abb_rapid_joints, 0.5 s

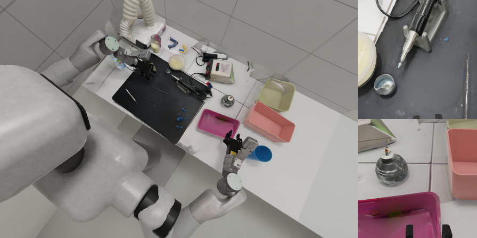R joints -34 16 33 -123 21 37 30, 360 -378 109, 85 16 -50, 13 -99 -9, 33. L joints -19 51 25 -101 -11 33 -59, 433 168 73, 28 -61 -74, -94 -33 -8, 17. Camera 136 -208 835, 19 14 -97, 55 -84 -1
T_ROB_R: MoveAbsJ [-34.1,16.1,32.6,-122.9,21.3,37.4,30.4], vmax, fine, tool0;
T_ROB_R: g_MoveTo 33.3;
T_ROB_L: MoveAbsJ [-19.0,50.7,24.9,-100.5,-10.7,33.2,-59.1], vmax, fine, tool0;
T_ROB_L: g_MoveTo 16.9;

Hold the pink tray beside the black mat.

T_ROB_R: MoveAbsJ [-34.2,16.0,32.7,-122.9,21.3,37.3,30.4], vmax, fine, tool0;
T_ROB_R: g_MoveTo 32.2;
T_ROB_L: MoveAbsJ [-30.3,52.7,36.0,-96.8,-8.7,34.1,-65.7], vmax, fine, tool0;
T_ROB_L: g_MoveTo 15.8;
